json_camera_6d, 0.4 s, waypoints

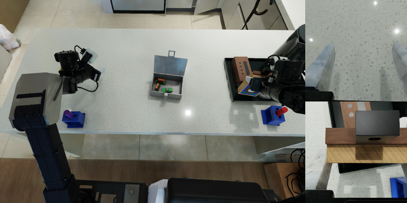R 410 -82 659, 13 -32 94, 98 17 -8, 76. L -254 -161 775, 28 -43 86, 86 51 -2, 65. Camera 691, 0 -43 -90
{"right": {"position": [0.410, -0.082, 0.659], "rotation": [0.136, -0.933, -0.335, 0.982, 0.170, -0.076], "gripper": 0.076}, "left": {"position": [-0.254, -0.161, 0.775], "rotation": [0.428, -0.743, -0.515, 0.860, 0.510, -0.020], "gripper": 0.065}}

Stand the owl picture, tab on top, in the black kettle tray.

{"right": {"position": [0.410, -0.082, 0.659], "rotation": [0.135, -0.933, -0.335, 0.983, 0.169, -0.076], "gripper": 0.035}, "left": {"position": [-0.323, -0.159, 0.786], "rotation": [0.347, -0.812, -0.470, 0.909, 0.414, -0.045], "gripper": 0.064}}
